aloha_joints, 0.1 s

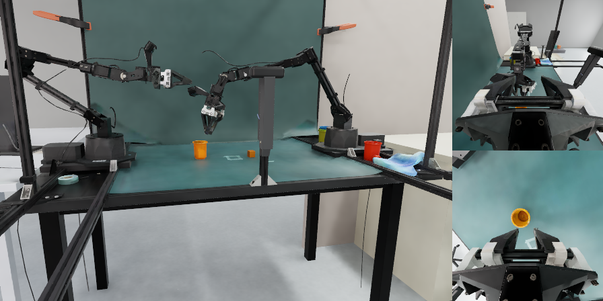R joints -4 32 -19 -1 61 25, 43 90 110, 2 28 -96, 88 -46 -12, 38. L joints 0 -55 67 0 -8 0, 0 178 293, 0 -100 -7, -100 0 1, 65. Camera -1091 287 271, 95 -22 -21, -23 -97 0
[-0.004, -0.968, 1.178, -0.007, -0.148, -0.001, 1.00, -0.076, 0.556, -0.335, -0.012, 1.068, 0.428, 0.58]

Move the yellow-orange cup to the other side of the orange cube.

[-0.004, -0.968, 1.178, -0.007, -0.148, -0.001, 1.00, -0.083, 0.564, -0.388, -0.017, 1.103, 0.449, 0.57]
